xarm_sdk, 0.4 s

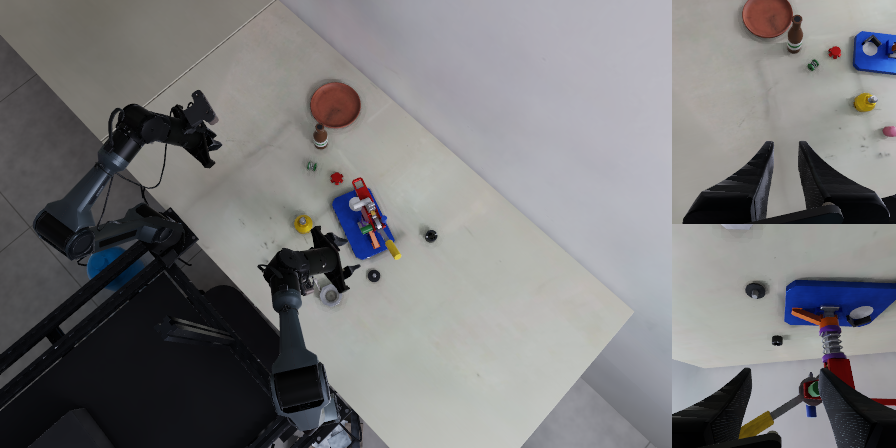R 293 -91 165, 65 -23 -73, 32 95 -1, 61. L 237 310 264, 46 -10 -88, -21 -98 0, 23. Camera 105 -255 1337, 18 20 -96, 73 -68 0
right.set_servo_cartesian([293.5, -91.3, 165.2, -178.9, 43.4, 162.0])
right.set_gripper_position(517)
left.set_servo_cartesian([237.0, 310.0, 263.7, -180.0, -28.1, -12.2])
left.set_gripper_position(197)

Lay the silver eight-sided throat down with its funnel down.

right.set_servo_cartesian([247.4, -97.9, 120.3, -179.3, 44.3, 162.0])
right.set_gripper_position(694)
left.set_servo_cartesian([236.7, 309.9, 263.7, -180.1, -28.0, -12.3])
left.set_gripper_position(196)
